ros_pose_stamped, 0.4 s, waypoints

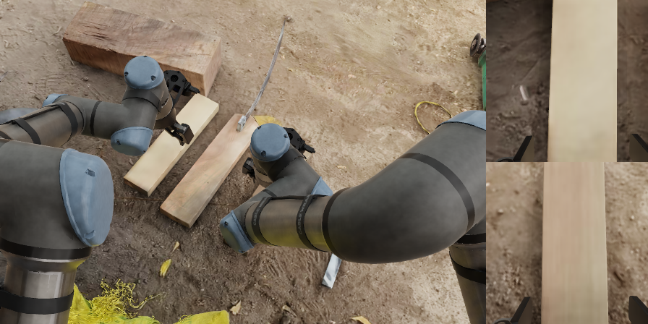R 612 -178 51, 21 -15 -97, -54 -84 1, 88. L 762 82 62, 19 -11 -98, -51 -86 0, 87. Camera -18 -7 1160, 54 -8 -84, -4 -100 7
right_pose: {position: {x: 0.6115, y: -0.1775, z: 0.0510}, orientation: {x: 0.951, y: -0.280, z: 0.124, w: 0.041}}
right_gripper: {position: 0.0876}
left_pose: {position: {x: 0.7616, y: 0.0824, z: 0.0617}, orientation: {x: 0.958, y: -0.264, z: 0.107, w: 0.028}}
left_gripper: {position: 0.0874}

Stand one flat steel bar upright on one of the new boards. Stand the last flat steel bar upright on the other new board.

right_pose: {position: {x: 0.5287, y: -0.2498, z: 0.0790}, orientation: {x: 0.964, y: -0.254, z: -0.082, w: 0.002}}
right_gripper: {position: 0.0875}
left_pose: {position: {x: 0.6358, y: 0.1928, z: 0.0848}, orientation: {x: 0.989, y: -0.081, z: -0.123, w: 0.004}}
left_gripper: {position: 0.0876}
